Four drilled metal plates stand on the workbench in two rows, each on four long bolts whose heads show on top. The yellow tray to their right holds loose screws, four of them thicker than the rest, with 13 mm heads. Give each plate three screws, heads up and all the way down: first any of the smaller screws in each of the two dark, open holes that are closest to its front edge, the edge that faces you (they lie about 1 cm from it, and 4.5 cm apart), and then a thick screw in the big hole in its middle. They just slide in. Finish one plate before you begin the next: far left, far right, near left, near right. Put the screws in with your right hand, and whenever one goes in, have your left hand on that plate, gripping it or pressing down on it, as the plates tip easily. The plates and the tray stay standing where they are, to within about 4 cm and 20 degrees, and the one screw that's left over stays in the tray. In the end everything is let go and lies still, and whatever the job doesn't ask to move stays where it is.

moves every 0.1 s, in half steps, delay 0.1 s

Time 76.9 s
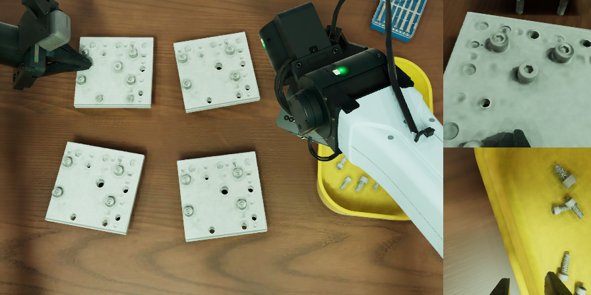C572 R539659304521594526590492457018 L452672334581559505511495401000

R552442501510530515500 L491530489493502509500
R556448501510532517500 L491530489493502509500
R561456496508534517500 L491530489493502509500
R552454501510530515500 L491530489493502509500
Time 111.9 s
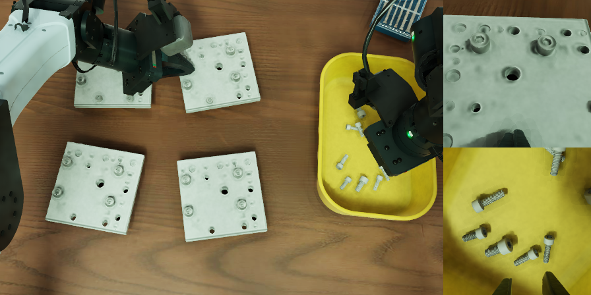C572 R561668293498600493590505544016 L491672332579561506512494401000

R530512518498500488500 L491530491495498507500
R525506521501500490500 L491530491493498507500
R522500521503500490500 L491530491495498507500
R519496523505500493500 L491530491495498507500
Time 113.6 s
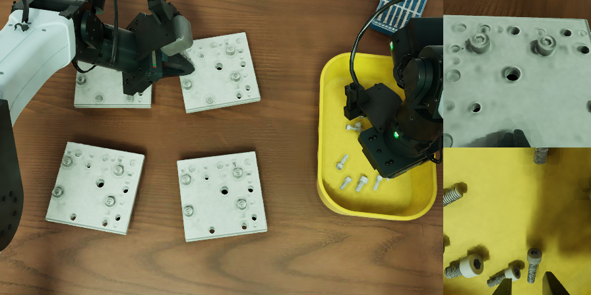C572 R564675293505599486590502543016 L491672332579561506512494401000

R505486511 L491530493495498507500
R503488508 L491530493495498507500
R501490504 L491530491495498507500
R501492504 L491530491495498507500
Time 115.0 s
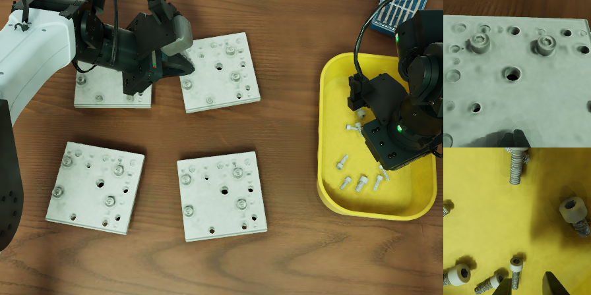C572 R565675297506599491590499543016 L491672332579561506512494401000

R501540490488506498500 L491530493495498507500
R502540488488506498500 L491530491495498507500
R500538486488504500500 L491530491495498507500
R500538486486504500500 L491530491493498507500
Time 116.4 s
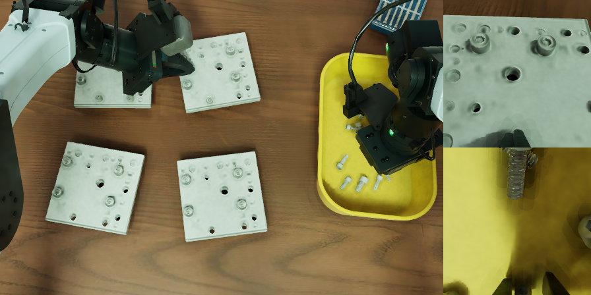C572 R565681295506599485591501541016 L491672332579561506512494401000

R499504496 L491530491495498507500
R499502496 L491530491495498507500
R499502496 L491530491495498507500
L491530491493498507500
L491530491493498507500
L491530491495498507500
R500502498500500500494 L491530493495498507500
R500502500500500500494 L491530491495498507500
R500502498498500500492 L491530491495498507500
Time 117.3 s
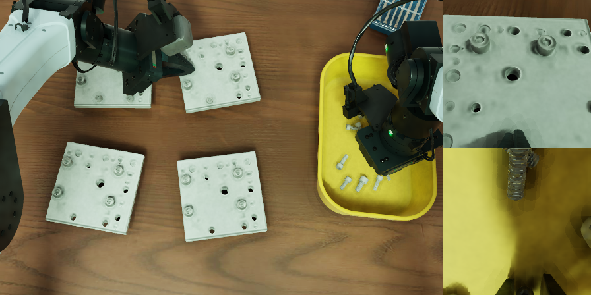C572 R565681295505599484591501541011 L491672332579561506512494401000

R500502498498500500494 L491530491493498507500
R500502500500500500495 L491530491495498507500
R502502500500500500495 L491530491495498507500
R500502500500500500495 L491530491493498507500
R501480506508500499504 L491530491495498507500
R500458514514500500500 L491530493495498507500
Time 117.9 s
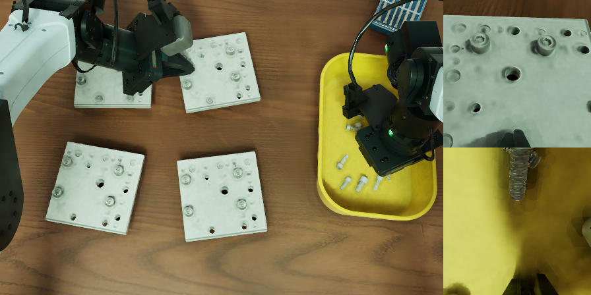C572 R565681295505599484591502541008 L491672332579561506512494401000

R501432520522500499500 L491530491495498507500
R500406528532500500500 L491530491495498507500
R496388530542500505500 L491530491493498507500
R493388521543500512500 L491530491493498507500
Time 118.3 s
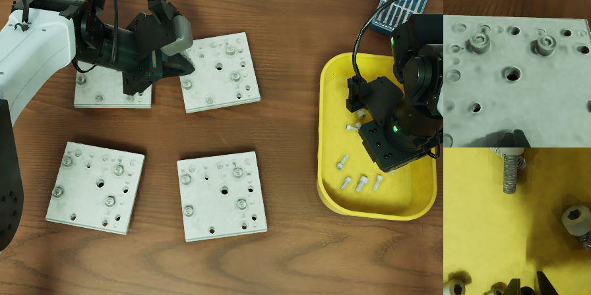C572 R565673298506600494591497541008 L491672332579561506512494401000

R477392519542498517500 L491530493495498507500
R463396521544498522500 L491530491495498507500
R440416531543496524500 L491530491495498507500
R421434532543496526500 L491530491493498507500
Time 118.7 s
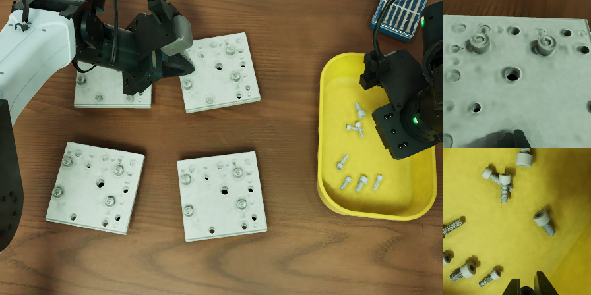C572 R562659303500599517592493539008 L491672332579561506512494401000

R425454523531496522500 L491530491495498507500
R423466520530498520500 L491530491495498507500
R423466533538500517500 L491530491495498507500
R439466522530500514500 L491530491495498507500
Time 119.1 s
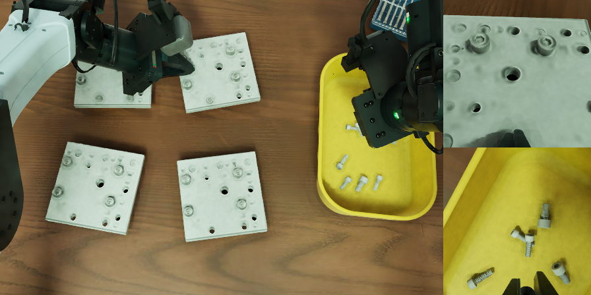C572 R551657310492593535592493540008 L491672332579561506512494401000

R441468523531504510500 L491530491495498507500
R439468537539506509500 L491530491493498507500
R428470539543506512500 L491530491493498507500
R427472533539506513500 L491530493495498507500
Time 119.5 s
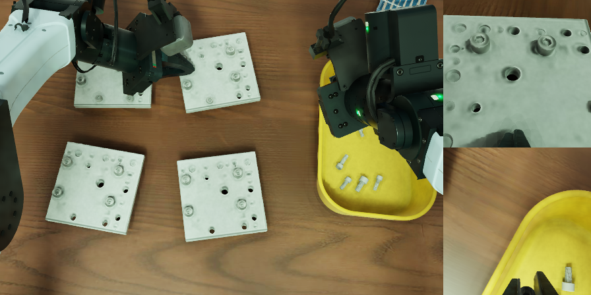C572 R539656317487584552592490538008 L491672332579561506512494401000

R449476522529506512500 L491530493495498507500
R447484517527504513500 L491530491495498507500
R437496518526500517500 L491530491495498507500
R433504516522498517500 L491530491495498507500
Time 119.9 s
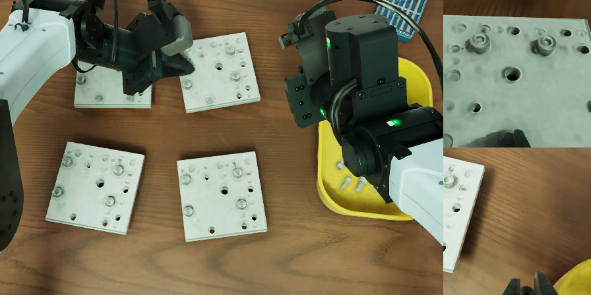C572 R529654323482571568593490536008 L491672332579561506512494401000

R433522504518494518500 L491530491493498507500
R440524496520494519500 L491530491493498507500
R445526491516494516500 L491530491495498507500
R457522488511494511500 L491530491495498507500
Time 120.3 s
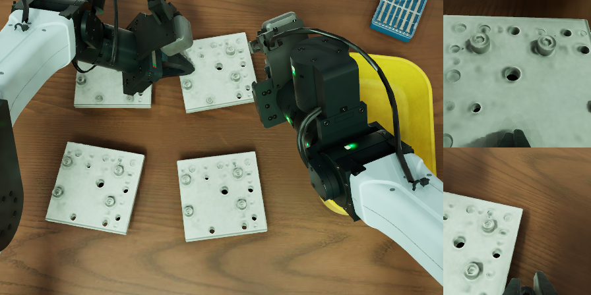C572 R518658325473560575592494538008 L491672332579561506512494401000

R471518490509496511500 L491530491495498507500
R479514489509496509500 L491530491495498507500
R483516488507496507500 L491530491493498507500
R483516488505494507500 L491530491493498507500
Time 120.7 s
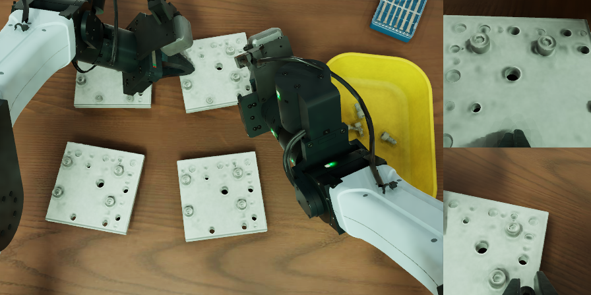C572 R514663325469555577592497539008 L491672332579561506512494401000

R483510490505494507500 L491530493495498507500
R483506490505494507500 L491530491495498507500
R481504488503492506500 L491530491495498507500
R481504488501492506500 L491530491495498507500
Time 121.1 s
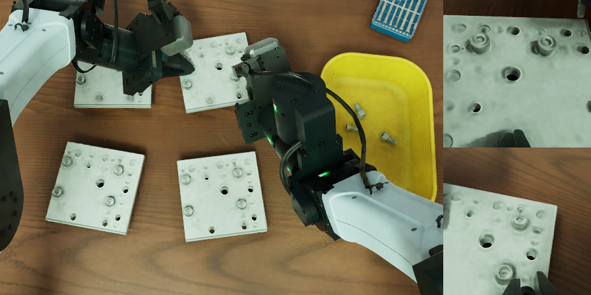C572 R513666325468553578592497540008 L491672332579561506512494401000

R483502488501492504500 L491530491493498507500
R483496490501492504500 L491530491493498507500
R485492490501492504500 L491530491495498507500
R485488492501492504500 L491530491495498507500
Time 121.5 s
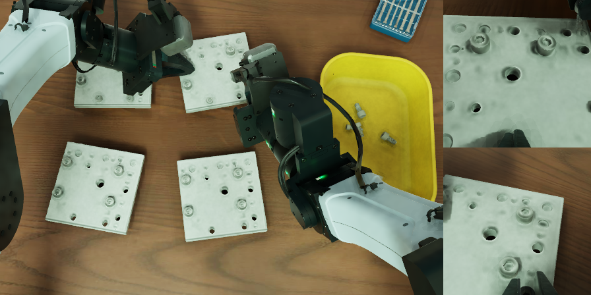C572 R513668324467554578591498541008 L491672332579561506512494401000

R487488492501492504500 L491530491495498507500
R487486492501494504500 L491530491495498507500
R489486493503494504500 L491530491493498507500
R491488495503496504500 L491530491493498507500
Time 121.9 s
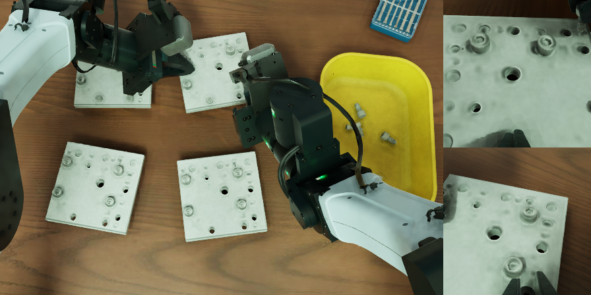C572 R512668324466554577591498542008 L491672332579561506512494401000

R492486497 L491530491495498507500
R494486499 L491530493495498507500
R496486499 L491530491493498507500
R498486500 L491530491495498507500
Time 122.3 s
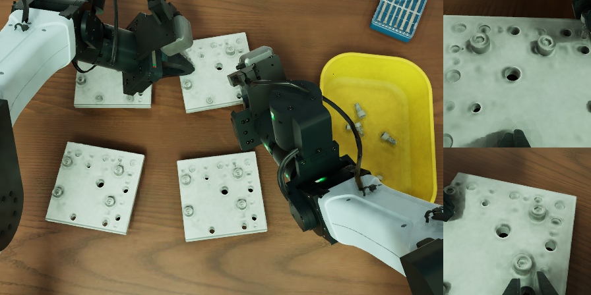C572 R511668323464553576590499543008 L491672332579561506512494401000

R500486502 L491530493495498507500
R500488502 L491530491495498507500
R502492502 L491530491495498507500
L491530491495498507500
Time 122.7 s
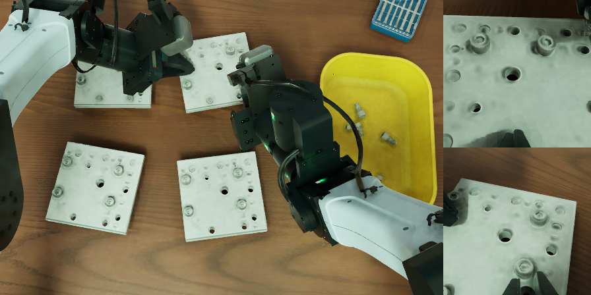C572 R511667323463552577590500543008 L491672332579561506512494401000

L491530491493498507500
L491530491493498507500
L491530491495498507500
R494500497498496500500 L491530493495498507500
R489500495498492502500 L491530491495498507500
R489506495498492502500 L491530491495498507500
R490512497496494501500 L491530491493498507500
